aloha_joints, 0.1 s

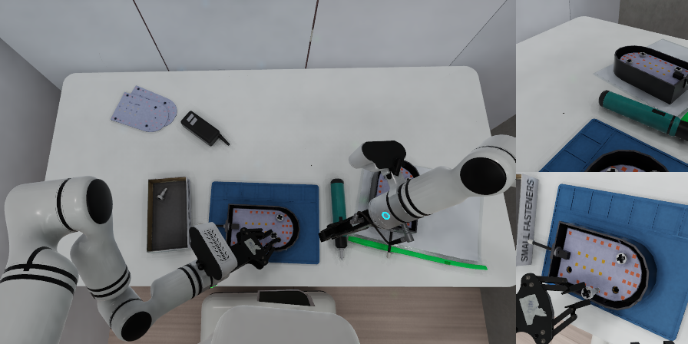R joints 48 62 -145 -97 113 56 18, 231 -123 163, -18 46 -87, 24 -83 -50, 22. L joints -71 -103 42 -109 45 76 37, 228 -2 100, 43 -67 -60, -81 -58 6, 16. Camera 157 -2 852, 28 4 -96, 2 -100 -3
[-1.238, -1.803, 0.728, -1.907, 0.787, 1.332, 0.639, 0.25, 0.840, 1.085, -2.528, -1.694, 1.974, 0.977, 0.313, 0.35]

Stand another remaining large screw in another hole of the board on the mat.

[-1.206, -1.871, 0.721, -1.862, 0.758, 1.376, 0.707, 0.14, 0.840, 1.085, -2.528, -1.694, 1.974, 0.977, 0.313, 0.36]
